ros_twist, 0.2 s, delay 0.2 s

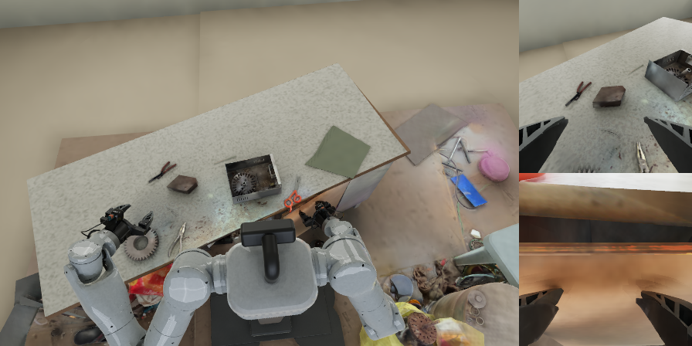R 346 -213 -88, 74 35 -58, 43 -91 0, 79. L 261 417 245, 77 -28 -57, -36 -93 -4, 79. Camera -155 18 1235, 47 -1 -88, -8 -100 -2

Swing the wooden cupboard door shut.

right_twist: {linear: {x: 0.002, y: 0.056, z: 0.014}, angular: {x: 0.00, y: 0.00, z: 0.00}}
right_gripper: {position: 0.079}
left_twist: {linear: {x: 0.000, y: 0.000, z: 0.000}, angular: {x: 0.00, y: 0.00, z: 0.00}}
left_gripper: {position: 0.079}
